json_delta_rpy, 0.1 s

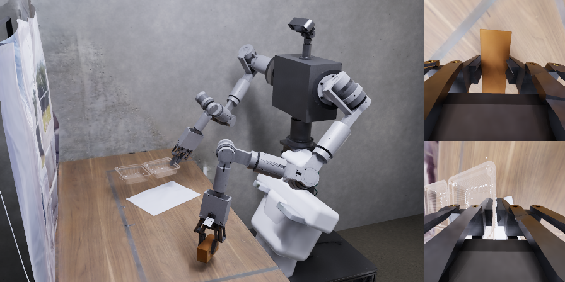R 554 -159 117, 49 -26 -83, -87 -18 -46, 6. L 615 512 75, 19 -2 -98, 70 -70 15, 34. Camera 1020 1681 923, -32 -88 -34, -94 34 0

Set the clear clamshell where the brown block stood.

{"right": {"position": {"x": 1.6, "y": 18.9, "z": 0.5}, "rotation": {"roll": 0.2, "pitch": 0.0, "yaw": 6.0}, "grip": 0.07}, "left": {"position": {"x": -12.7, "y": 22.9, "z": -0.6}, "rotation": {"roll": 0.4, "pitch": 0.6, "yaw": -4.5}, "grip": 0.39}}
